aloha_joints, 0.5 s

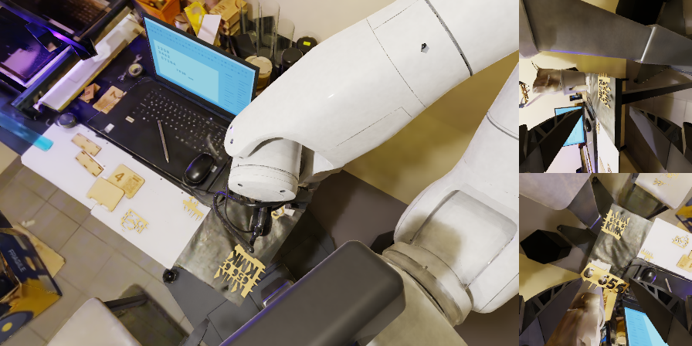R joints -117 68 132 -138 62 21 45, 213 -84 284, -1 -1 -100, 71 70 -2, 76. L joints 73 -2 16 -107 69 6 47, 86 193 66, 32 -84 -43, -16 40 -90, 88. Camera 113 7 848, 26 -19 -95, -59 -81 0
[1.271, -0.034, 0.285, -1.866, 1.213, 0.111, 0.825, 0.98, -2.036, 1.184, 2.310, -2.409, 1.076, 0.368, 0.779, 0.85]

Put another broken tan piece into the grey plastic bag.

[1.271, -0.034, 0.285, -1.866, 1.213, 0.111, 0.825, 0.98, -1.585, 0.885, 2.045, -2.400, 1.038, 0.314, 1.180, 0.68]
